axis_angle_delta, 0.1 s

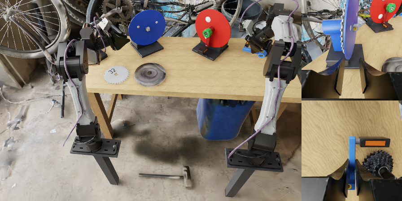R 529 -378 593, 41 33 -85, 86 -45 24, 12. L 500 259 670, 59 -80 9, -80 -60 -1, 31. Camera -410 -17 1332, 61 12 -78, 12 -99 -6

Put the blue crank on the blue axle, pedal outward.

right position: 0.1 0.2 0.7; rotation: 0.43 -0.84 0.34 1.2; gripper: 0.0
left position: 0.0 0.0 0.0; gripper: 3.1
